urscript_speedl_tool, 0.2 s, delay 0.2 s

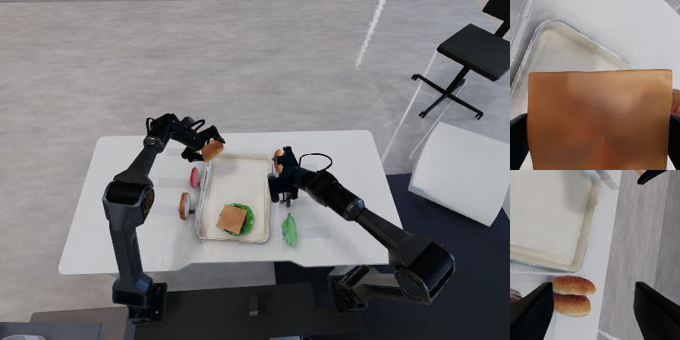R 79 727 455, -40 66 64, -17 -74 65, 57. L -145 814 591, 51 83 22, 74 -55 38, 93. Camera 959, 1 85 53, 100 -1 0

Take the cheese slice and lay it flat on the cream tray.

speedl(in_tool([0.099, 0.097, 0.076, -0.06, 0.09, -0.96]), a=5) # right
rq_move(129) # right
speedl(in_tool([-0.033, 0.025, -0.030, -0.21, -0.09, -0.49]), a=5) # left
rq_move(75) # left
